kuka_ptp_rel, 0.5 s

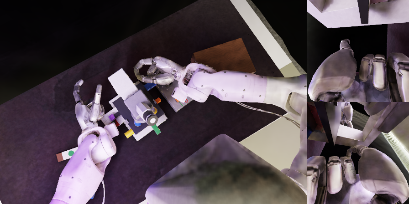R joints 51 -52 17 97 -37 -20 4, 489 -49 178, 20 98 -4, -84 19 51, 0, tips -48 -92 188, -44 -94 188, -28 -76 100, -9 -79 93, 9 -87 83. L joints 60 -40 -3 85 4 -35 29, 546 91 135, 56 -83 6, 67 41 -62, 95, tips -66 44 197, -67 156 197, -23 75 103, -3 77 97, 16 85 87. Camera 247 38 952, 17 -11 -98, -54 -84 0

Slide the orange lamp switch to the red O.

R: PTP_REL {A1 -9.13, A2 -3.88, A3 14.65, A4 5.95, A5 -27.49, A6 11.14, A7 -16.48}
